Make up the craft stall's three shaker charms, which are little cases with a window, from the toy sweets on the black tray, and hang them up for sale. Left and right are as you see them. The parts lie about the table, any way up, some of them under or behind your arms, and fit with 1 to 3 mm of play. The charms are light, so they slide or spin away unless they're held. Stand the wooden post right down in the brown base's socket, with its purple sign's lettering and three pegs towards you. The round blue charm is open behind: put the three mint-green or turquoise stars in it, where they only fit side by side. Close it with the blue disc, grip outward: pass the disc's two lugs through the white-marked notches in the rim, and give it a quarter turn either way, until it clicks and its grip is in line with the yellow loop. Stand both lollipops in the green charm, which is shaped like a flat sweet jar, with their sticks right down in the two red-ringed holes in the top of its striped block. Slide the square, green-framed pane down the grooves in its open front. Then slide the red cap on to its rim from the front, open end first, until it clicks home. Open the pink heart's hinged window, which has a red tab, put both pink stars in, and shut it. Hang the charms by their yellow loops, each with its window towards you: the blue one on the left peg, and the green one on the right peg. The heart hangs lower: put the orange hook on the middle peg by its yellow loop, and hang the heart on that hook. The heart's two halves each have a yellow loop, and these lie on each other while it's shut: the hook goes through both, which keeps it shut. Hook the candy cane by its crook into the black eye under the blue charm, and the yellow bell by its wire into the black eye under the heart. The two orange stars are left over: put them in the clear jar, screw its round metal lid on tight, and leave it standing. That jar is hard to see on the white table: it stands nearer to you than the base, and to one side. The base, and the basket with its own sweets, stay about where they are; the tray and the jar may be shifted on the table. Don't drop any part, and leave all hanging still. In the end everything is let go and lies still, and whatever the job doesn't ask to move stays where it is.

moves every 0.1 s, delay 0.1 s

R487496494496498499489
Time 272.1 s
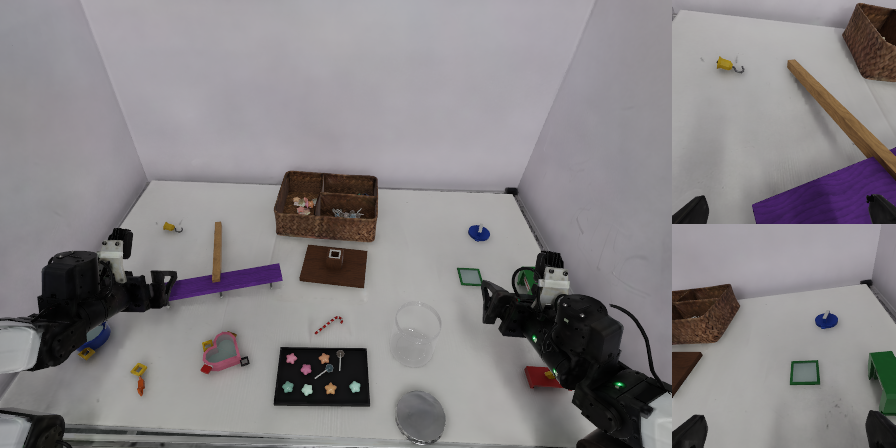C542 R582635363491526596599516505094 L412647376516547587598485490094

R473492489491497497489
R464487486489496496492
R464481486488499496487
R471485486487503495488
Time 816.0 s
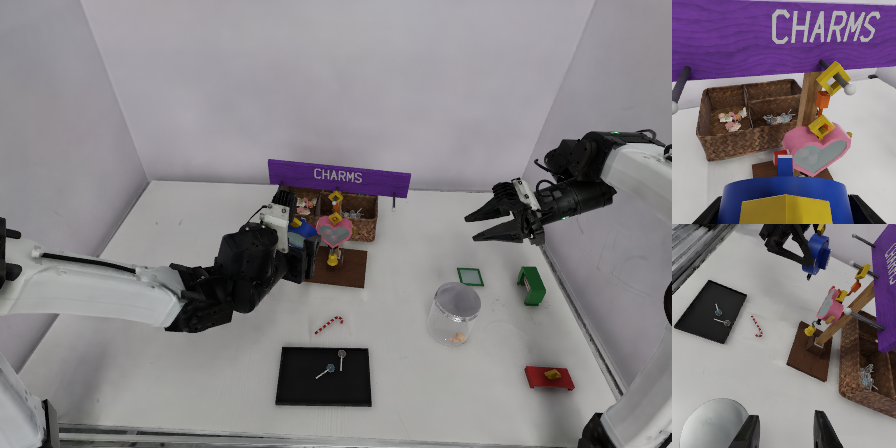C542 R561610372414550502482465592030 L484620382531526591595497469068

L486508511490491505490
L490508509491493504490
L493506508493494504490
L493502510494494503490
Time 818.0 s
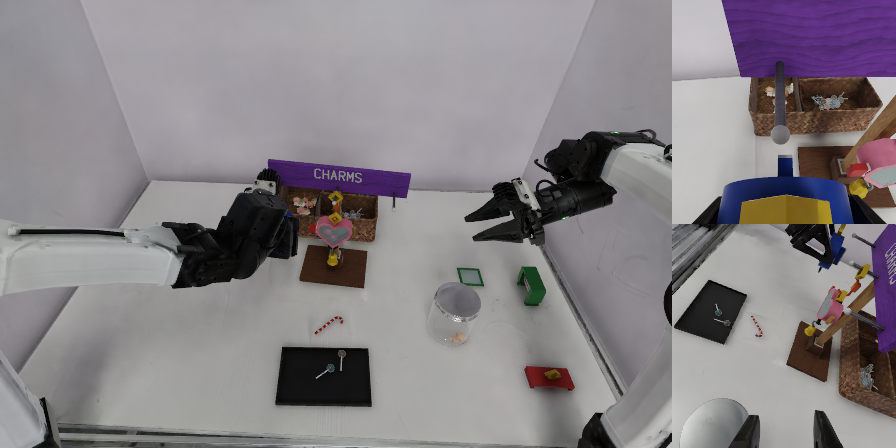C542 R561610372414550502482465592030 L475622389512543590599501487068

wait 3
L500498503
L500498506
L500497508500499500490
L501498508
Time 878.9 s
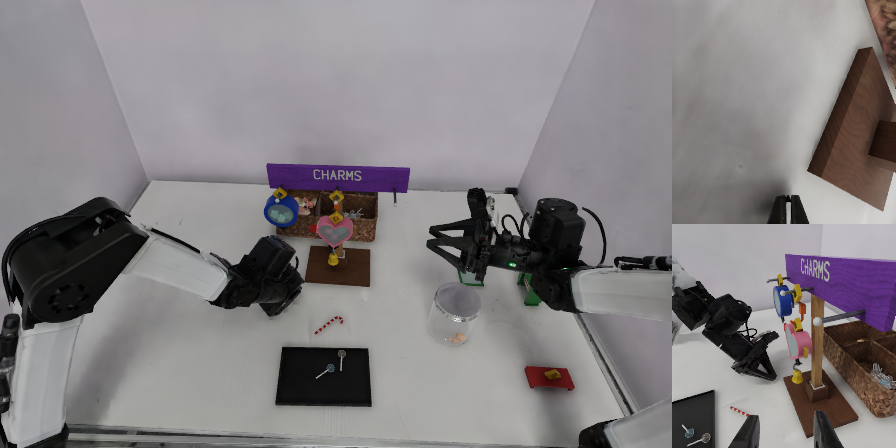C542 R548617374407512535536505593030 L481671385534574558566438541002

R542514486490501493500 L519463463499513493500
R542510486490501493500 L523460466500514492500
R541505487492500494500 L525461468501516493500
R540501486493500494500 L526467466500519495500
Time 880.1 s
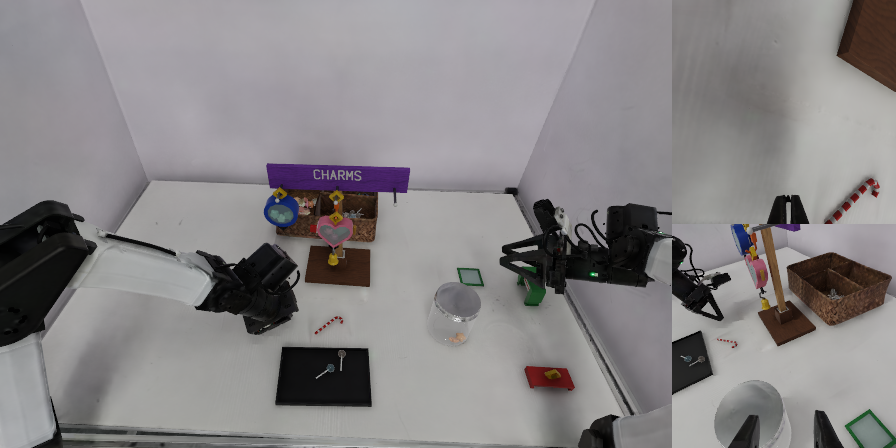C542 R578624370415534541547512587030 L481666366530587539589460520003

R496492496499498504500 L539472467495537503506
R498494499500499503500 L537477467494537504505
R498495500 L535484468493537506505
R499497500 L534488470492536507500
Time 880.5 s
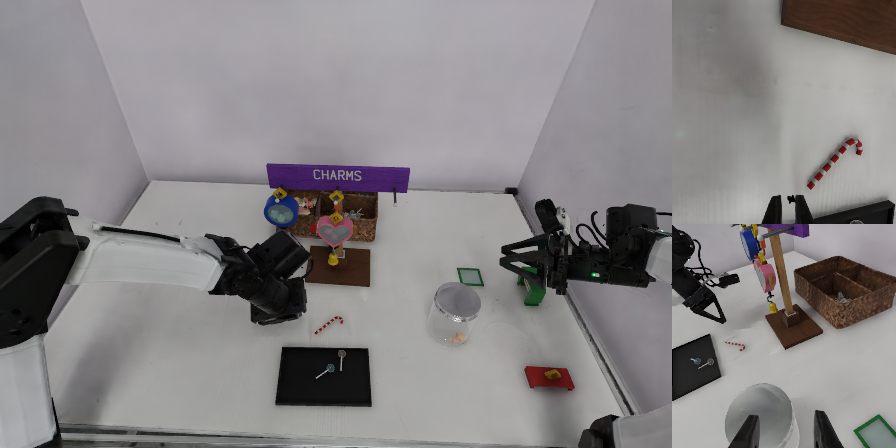C542 R577622369414532539545514588030 L485661363528591530596471499008

L533487473492536507505
L532486475492536507500
L531485477492535506505
L530485479491535506500
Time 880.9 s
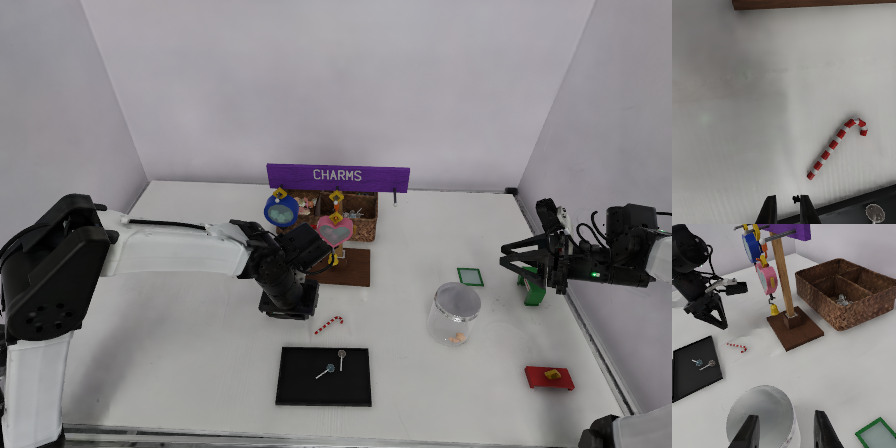C542 R577622369413531539545514588030 L488662363519596522597485480013

L529486482490534507500
L527486486490534507500
L525486486490532506500
L522487485490530505500
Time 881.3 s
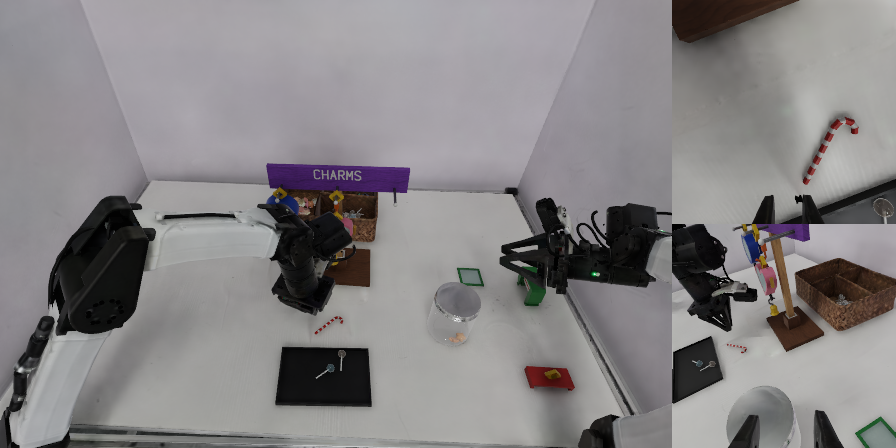C542 R577622370413531539545515588030 L492661366509599514591497458015

L520487484490526503500
L519487484491523502500
L519487485492522502500
L520486486492521501500
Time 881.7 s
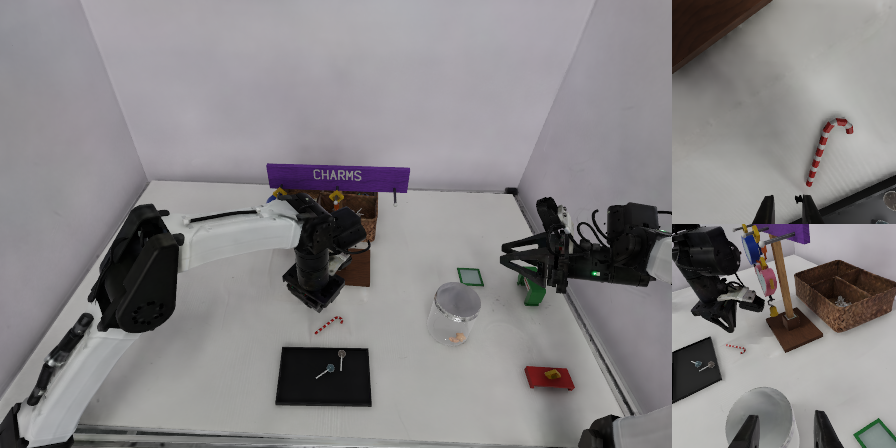C542 R577621370414531540545514588030 L494661368501600508581504442015

L520487487492519500500
L517488483492515498500
L515488479492511497500
L515488478493509495500
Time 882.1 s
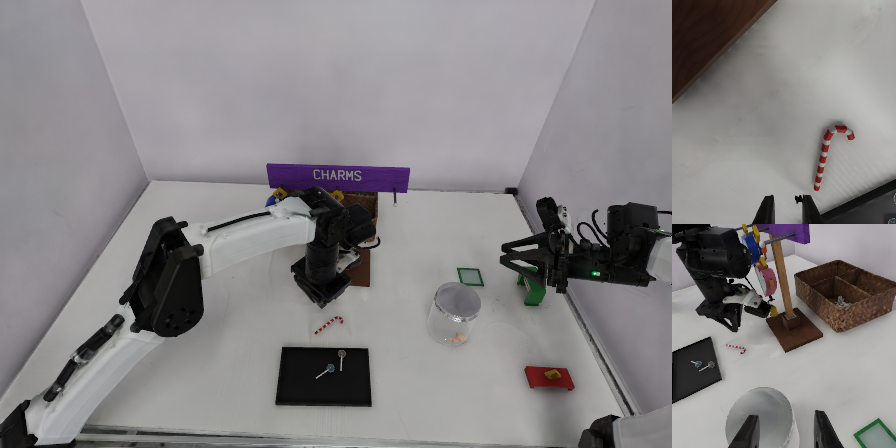C542 R577621370414531540545514588030 L494661370493600505573508432015

L519487480494507492500
L520488482495506491500
L521488482495506490500
L520488484495505491500
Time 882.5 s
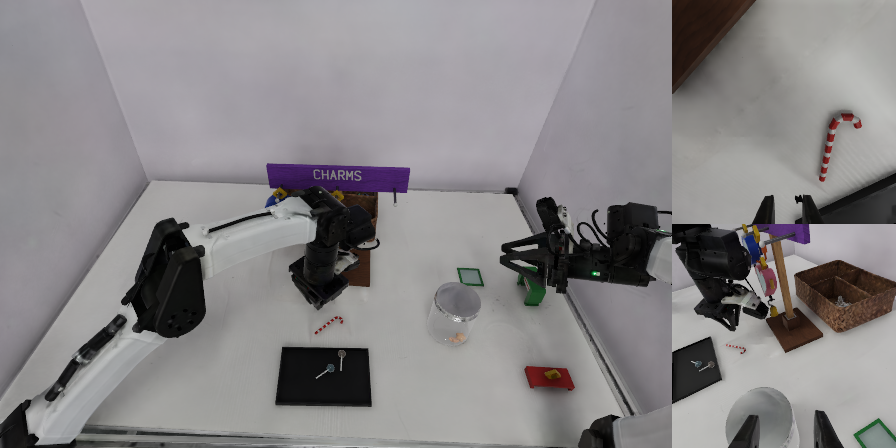C542 R577621370414531540545514588030 L494660369492600505571509430015

L519488485495504491500
L516488488496503492500
L511490492497501494500
L506492497499500496500
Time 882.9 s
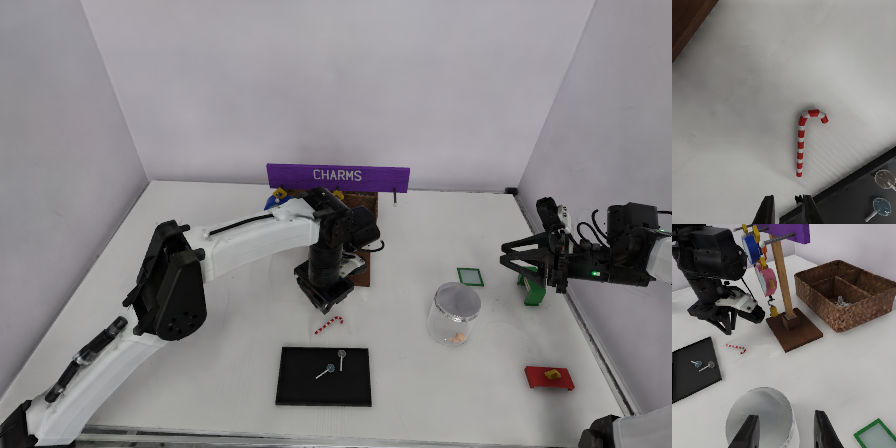C542 R577621370414531540545514588030 L498660365497600501569502427015

L503492501500499497500
L501494502
L501494502
L500495503
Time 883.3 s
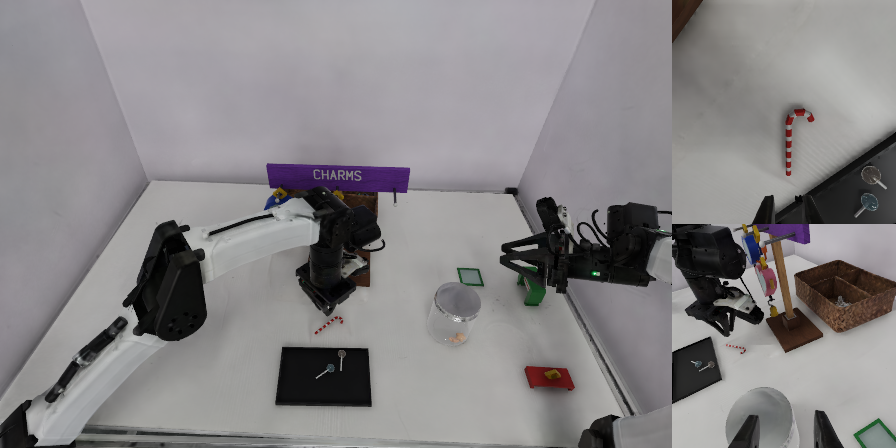C542 R577621370414531540545514588030 L499659365499600499569500427015

L499495503
L499497502
L499499502
hold
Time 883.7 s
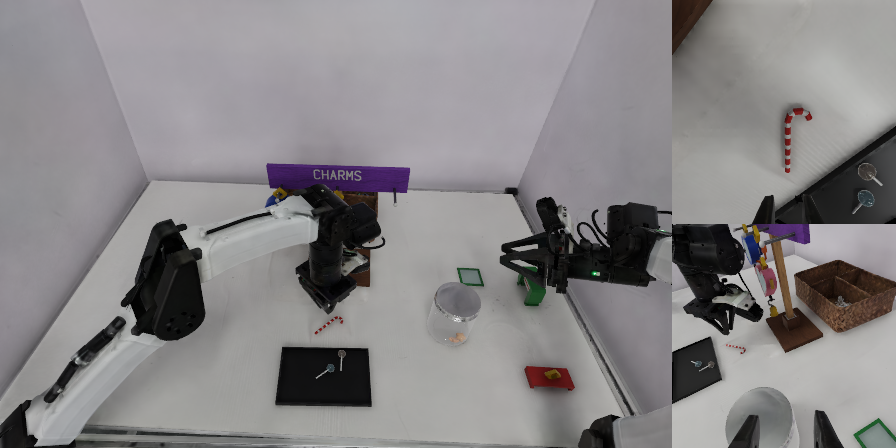C542 R577621370414531540545514588030 L499657365500600500569500427015

L499502501
L499503501
L499503501
L499503501
L499503500
L500503500
L500503500
L499503500
L499513500
L499523499
L498524498
L501523498
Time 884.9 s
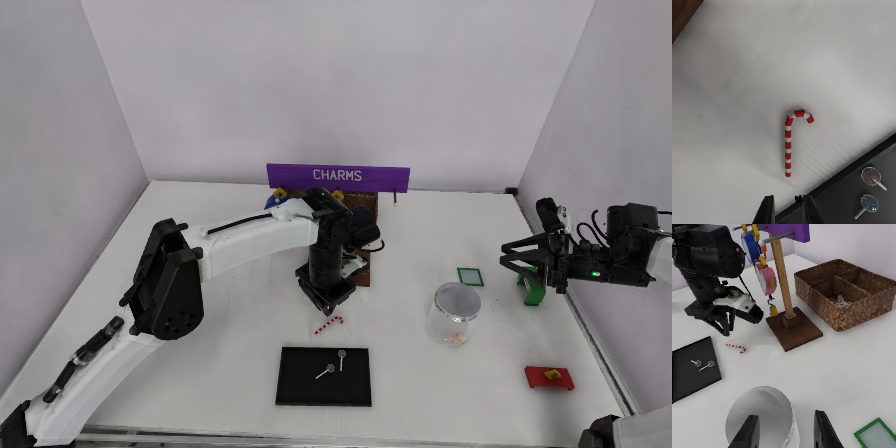C542 R577622370414531540545514588030 L498662364498600499569500427015

L504516499
L504515499
L502515498
L502511499
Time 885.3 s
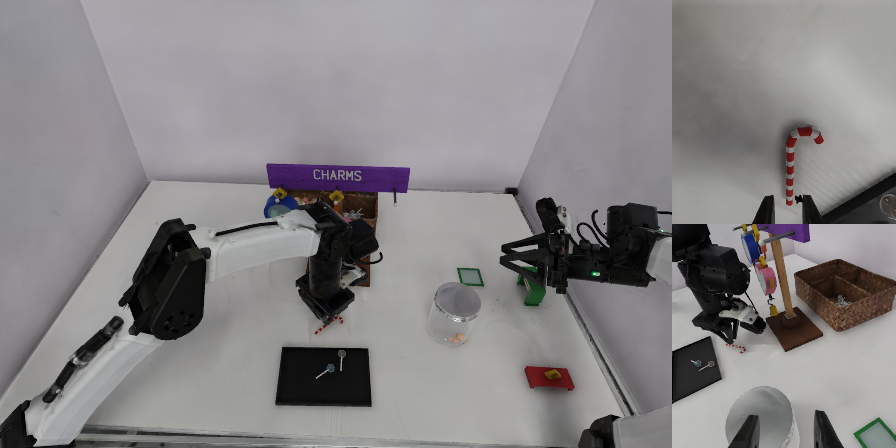C542 R577622370414531540545514588030 L498667364499600499569500428015

L502511498
L501508497
L500508497
L500509497
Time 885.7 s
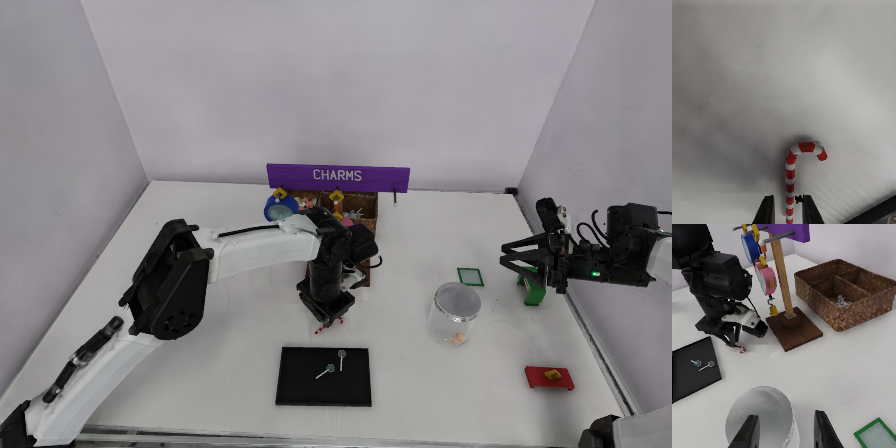C542 R577622370414531540545514588030 L499670365500600500569500428015

L499511496
L499511496
L498509496
L498508495
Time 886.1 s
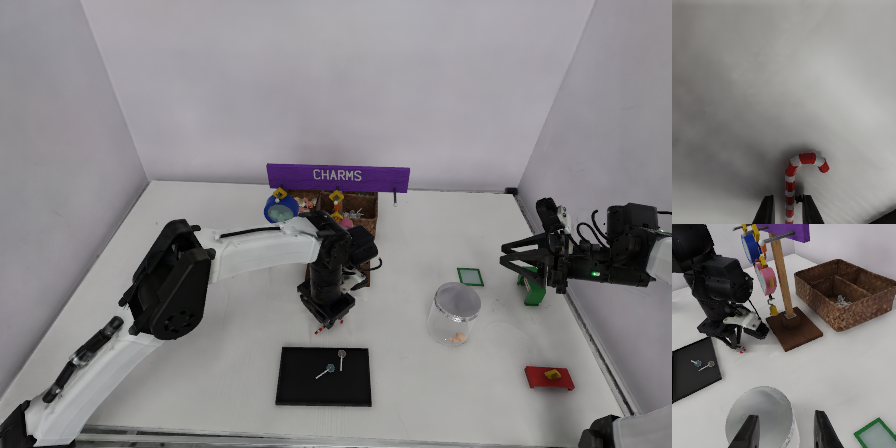C542 R577622370414531540545514588030 L499672365500600500569500428015

L498505496
L498505496
L497505495
L497505495
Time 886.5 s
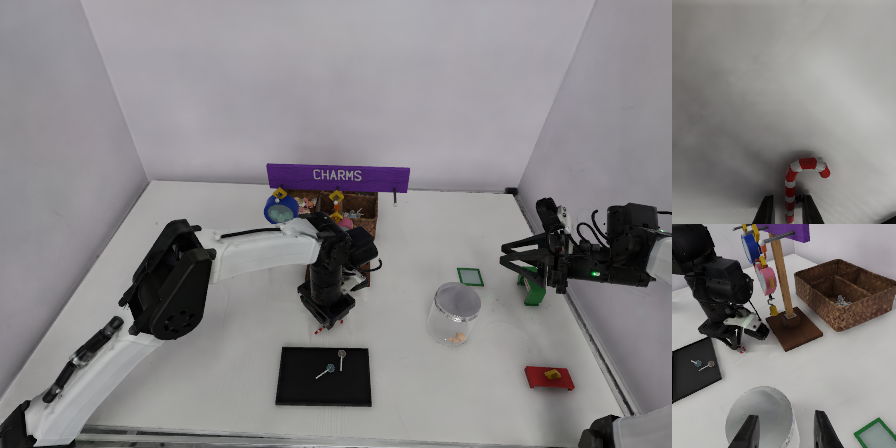C542 R577622370414531540545514588030 L499672365501600501569500428015

L498504495
L498504496
L498504496
L498504496
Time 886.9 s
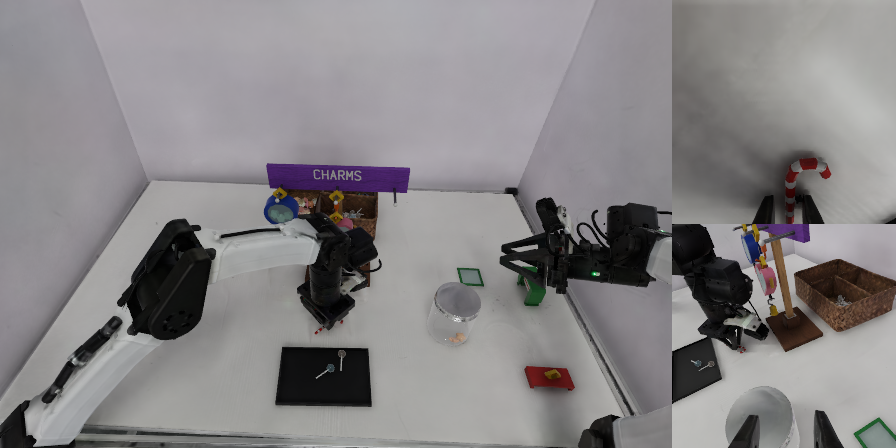C542 R577622370414531540545514588030 L499672365501600501569500428015

L499504496
L499503497
L498503497
L498503497
